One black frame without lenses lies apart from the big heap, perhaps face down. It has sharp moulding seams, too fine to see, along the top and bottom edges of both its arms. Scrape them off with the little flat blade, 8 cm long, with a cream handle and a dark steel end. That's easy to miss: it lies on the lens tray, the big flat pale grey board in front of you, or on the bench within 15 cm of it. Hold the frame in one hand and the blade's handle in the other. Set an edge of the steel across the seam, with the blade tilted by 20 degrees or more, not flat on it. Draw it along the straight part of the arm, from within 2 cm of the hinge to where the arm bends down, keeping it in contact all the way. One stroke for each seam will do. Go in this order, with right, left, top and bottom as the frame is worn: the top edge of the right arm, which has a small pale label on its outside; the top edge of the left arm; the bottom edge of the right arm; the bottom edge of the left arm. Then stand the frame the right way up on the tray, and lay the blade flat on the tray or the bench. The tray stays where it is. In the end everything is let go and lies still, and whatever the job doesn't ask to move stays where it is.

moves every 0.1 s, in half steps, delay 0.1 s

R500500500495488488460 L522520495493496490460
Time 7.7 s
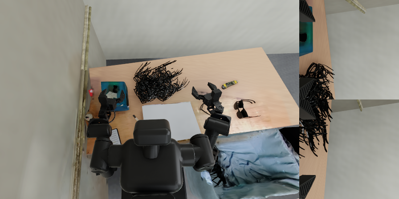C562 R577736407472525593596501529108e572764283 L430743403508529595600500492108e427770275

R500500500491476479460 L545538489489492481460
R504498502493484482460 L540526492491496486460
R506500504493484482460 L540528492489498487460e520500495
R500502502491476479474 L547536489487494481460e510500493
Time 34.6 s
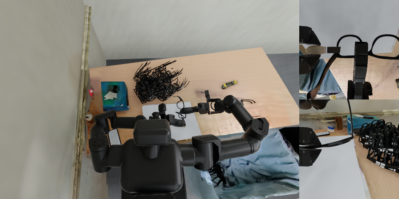C562 R548776370409542502542591498007e624707305 L551772343573568504568427502020e417744333

L492466496
L492466498e498504496
L492466498e498504496
L492466498
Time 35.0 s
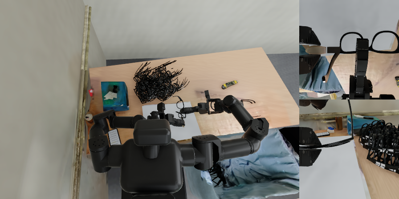C562 R548776370409542502542591497007e624707305 L549766343573568504568427501020e416744333

L492466498
L492466500
L490466503
L490464503
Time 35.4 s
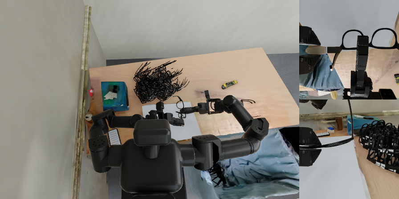C562 R548776370409542502542591497007e624707305 L547761342573568504568427502020e415743333

L490464505
L490466505
L486468505
L484472505
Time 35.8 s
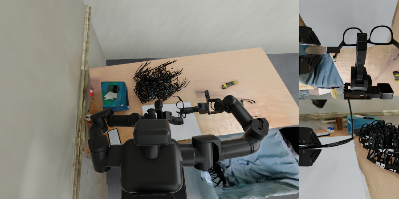C562 R548776370409542502542591498007e624707305 L544755342574568504568426501020e413741334

L482478505
L478496503e483506487
L476510499e475510479
L482526507
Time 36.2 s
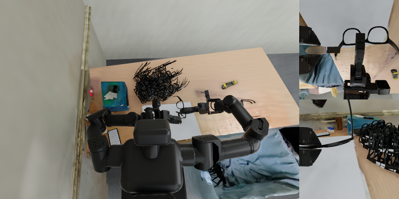C562 R548776370409542502542591498007e624707305 L540753342574567504567426501020e410741333

L491530519
L494544536
L493556545500498498490
L494542530
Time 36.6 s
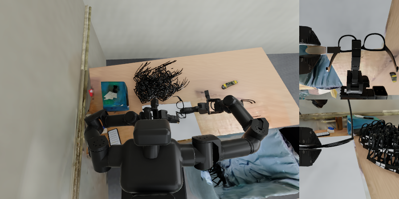C562 R548776370409542502542591498007e624707305 L539759347575566505566425501020e406741331

L494532534
L501522546
L502520564498500498490
L506508566
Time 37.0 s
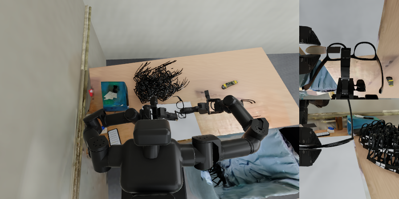C562 R548776370409542502542591498007e624707305 L538766354575566504566425502020e405740331

L508498566498500498490e521496515
L507492558496502496490e523496515
L505492544
L504492538498500498490
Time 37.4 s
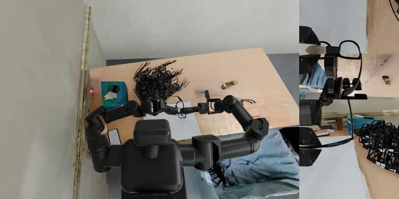C562 R548776370409542502542591498007e624707305 L539766365576565501565424503020e408739334

L508488530496500498490
L506490530
L503492524498500498490
L503494514
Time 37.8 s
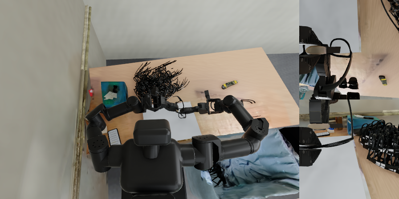C562 R548776370409542502542591498007e624707305 L540765371576565499565424504020e411737336

L503494514
L503492514500502498490
L503492516498502496490
L503492520
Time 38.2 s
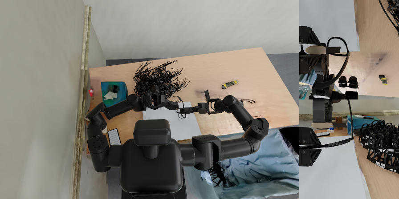C562 R548776370409542502542591498007e624707305 L541764373577564498564423504020e412736337

L503494514
L502494506
L502496502
L502496502
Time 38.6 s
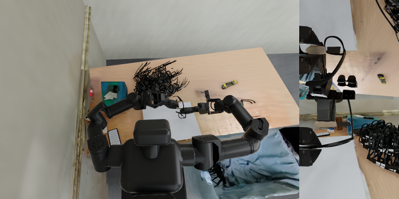C562 R548776370409542502542591498007e624707305 L541764375577563497564423505020e412735338

L502496502
L502496502
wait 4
L515522511502496498490
L529544522504492494490
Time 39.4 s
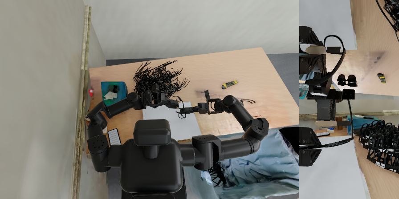C562 R548776370409542502542591498007e624707305 L542764376578563498563422505020e413736338

L529542512502494498490
L524526501
L518504499
L510502499
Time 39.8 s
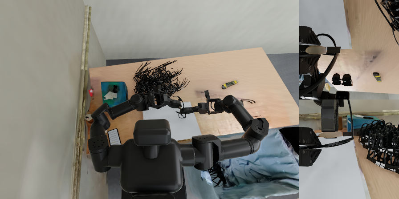C562 R548776370409542502542591498007e624707305 L547769378579561502561421506020e417738338

L500488498
L494478498
L490470499
L490470501
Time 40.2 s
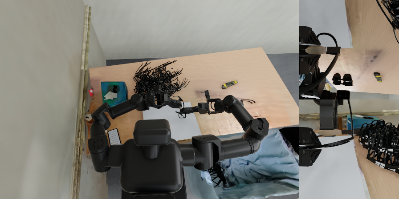C562 R548776370409542502542591498007e624707305 L547767378579562501561421506020e417737338

L490470499
L490470499
L490470499
L488472497
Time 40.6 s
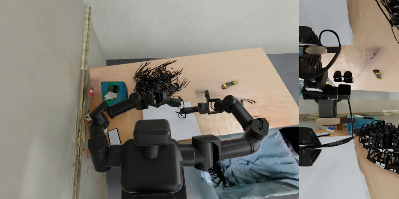C562 R548776370409542502542591498007e624707305 L545761378579562501561421506020e415736339

L490472497
L490472497e496504496
L490472495e496504496
L490472493
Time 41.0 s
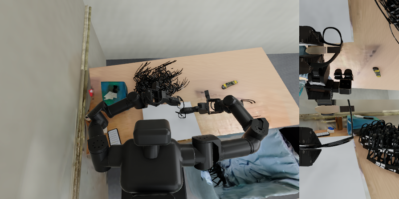C562 R548776370409542502542591498007e624707305 L543756377579562502561421505020e414735339

L489474491
L486474493
L484478493
L482484495
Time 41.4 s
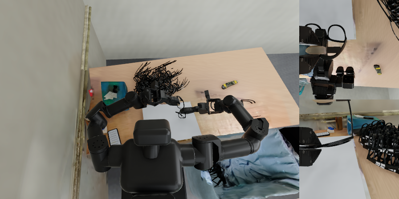C562 R548776370409542502542591498007e624707305 L541750375579561501561421505020e412735338

L478500497
L472512500
L463518492498500506490
L463516484499500512490
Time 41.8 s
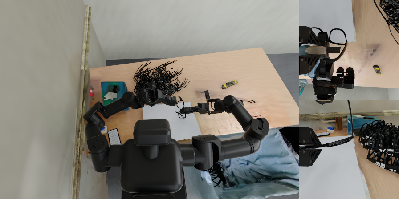C562 R548776370409542502542591498007e624707305 L536750375579562502562421505020e408734337

L467510484501500512490
L481504491500500508490
L484504493500500506490e498506494
L484504493500500506490e498508494
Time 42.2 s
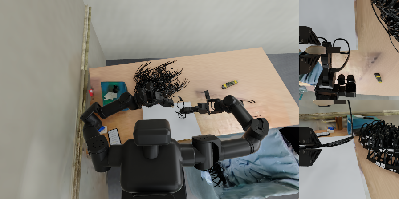C562 R548776370409542502542591498007e624707305 L530752372574567501567426505020e404733336

L483506491498500506490
L484506493498500506490
L486506495500500506490
L486504495500500506490
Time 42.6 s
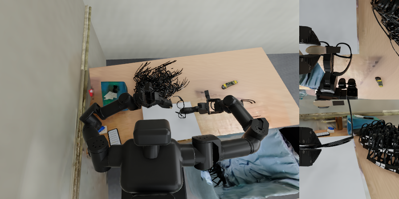C562 R548776370409542502542591498007e624707305 L528753371572570501570428506020e404734335

L484504495500500506490
L490504497
L496502498
L498502500
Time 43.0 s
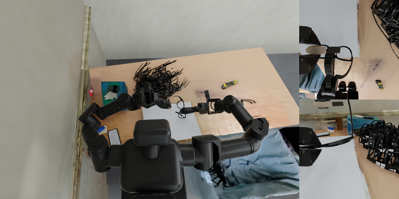C562 R548776370409542502542591498007e624707305 L526753370570572501571430505020e403733335

L498502500
L498504500
L498504500
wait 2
R502502500500498494495 L492506498500500504490
R504502500501496488495 L486512499500500508490
R502498504507494482495 L476520495501500514490
R504498504510490473495 L465526492499500518490
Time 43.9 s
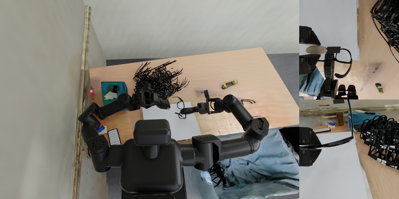C562 R549778369412548500548588498007e624707305 L523755370566575501575434505020e402733334

R506496504512488469495 L457534490499502522490
R504494504512488469495 L453538491499502524490
R504496504512486467495 L451538489499502524490
R504498504512486467495 L451538489502502526490
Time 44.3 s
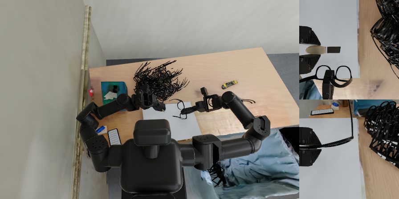C562 R551779369426567498567574508007e624704306 L514762368554584500584447505020e400731334

R500496506512486469495 L451540489502500526490
R500498502512486467495 L453538489500500526490
R500498502512486467495 L459540488500502526490e493466514
R500498500512486467495 L467538490499502524490e497458522
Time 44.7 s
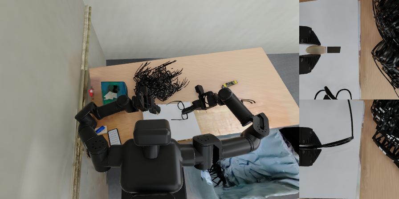C562 R553781369446584498582553520007e623704308 L504771366537593500593463505020e399729335

R502500502510486467495 L473538492502502526490
R500500502510486467495 L479540489500502528490
R500500502510486467495 L487540487500502526490
R500500500510486469495 L487540491500502526490e528470528
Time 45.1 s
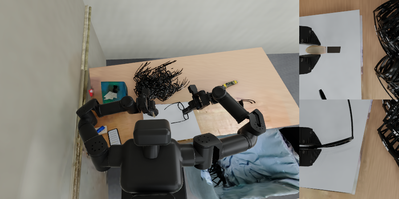C562 R555782369469595500590529531007e621706313 L499778364518598500598482504020e401724339

R500500500510486469495 L487538491499502522490e526460531
R500500500510486469495 L486534495501502520490
R494500500507490482495 L492524494501500514490
R496500500507492484495 L498520496500500508490e513474515
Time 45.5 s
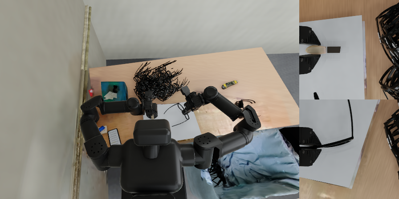C562 R556783369491599505591507540007e618708318 L496785362504600500600496503020e406719343

R504502504507492480495 L498518498500500506490e509466518
R498502500505492484495 L494514502500500506490
R496506500503496490495 L498510500
R498510500504496492495 L502508500e505470510
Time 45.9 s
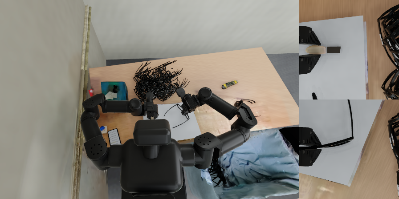C562 R557783369503600508589494544007e616710322 L495789362500600500600500504020e408715346

R500512500502496492495 L502506498e505462514
R498512500e498488508 L498502504
R496512500e500484506
R502504506
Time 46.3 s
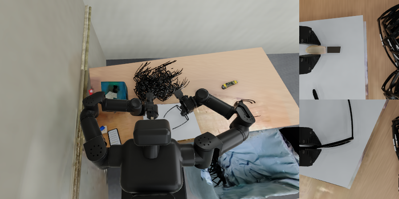C562 R557786369506599509588490546007e615710323 L495790362500600500600500504020e408711347

R502502504 Le502484504
R502502502 Le502484504
R504502502
R502502502
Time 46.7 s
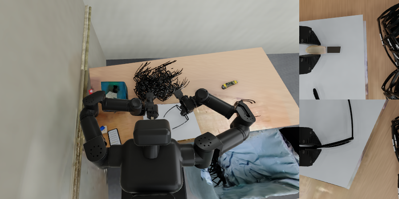C562 R557786369506599509588490546007e615709324 L496790362500600500600500504020e409710348

R502502502
R502502502
R502502502
R502502502
R504502502
R504502502
R502502502
R502502502
R502502502502500500529 L500500498500500500515
R504502502502500500529 L500500498500500500515
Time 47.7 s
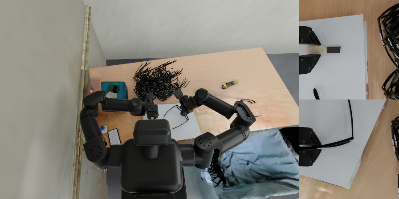C562 R557786369506599509588490546008e615709324 L496790362500600500600500504020e409709348

R502500500500500500523 L500500500500500500513
R498498500500500500509 L498500502500500500506
hold
hold
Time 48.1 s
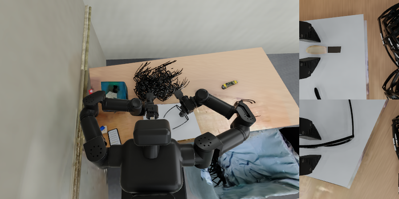C562 R557787369507599509588490546033e615709323 L496790362500600500600500503033e409709348

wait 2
R498480500 L500484500
R498460496 L500468500502500500500
R500436498502500506500 L498442506514500501500
R500424500505498512500 L494428508524500501500e490446503
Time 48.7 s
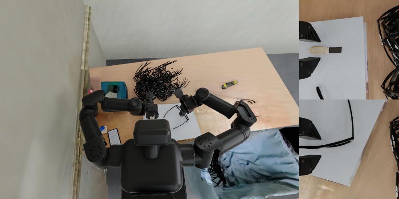C562 R556781368506599509588491546033e616706323 L495786362499600501600501504033e408707348

R504428506509498518500 L496432506526502498500e492438504
R506440506509498523500e531456454 L492446506522502501500
R510466505505500514500e520470471 L494472502512502501500
R510486505 L498490500
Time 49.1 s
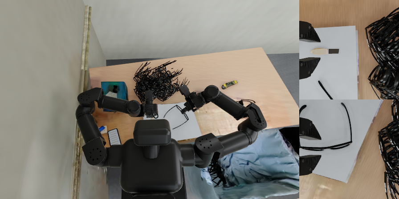C562 R556769369493599513588500547033e621700317 L494774364500599516600500504033e407699348

hold
hold
hold
hold
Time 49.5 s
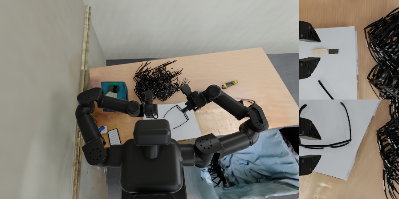C562 R557768369492599514588500547033e621699316 L494773364499598517600500503033e406698348

hold
hold
hold
hold
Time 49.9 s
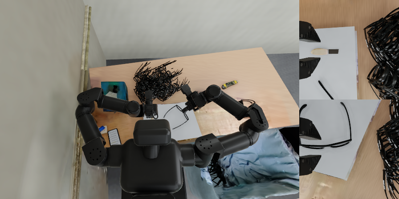C562 R557768369492599514588500547033e621699316 L494773364499598518600500503033e406698348

hold
hold
hold
hold
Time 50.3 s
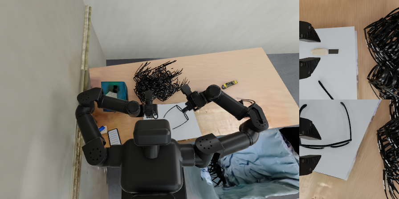C562 R557768369492599514588500547033e621699316 L494773364499598518600500503033e406698348

hold
hold
hold
hold
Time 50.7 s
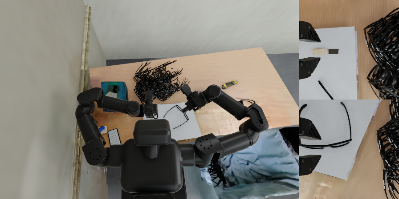C562 R557768369492599514588500547033e621699316 L494773364499598518600500503033e406698348

done
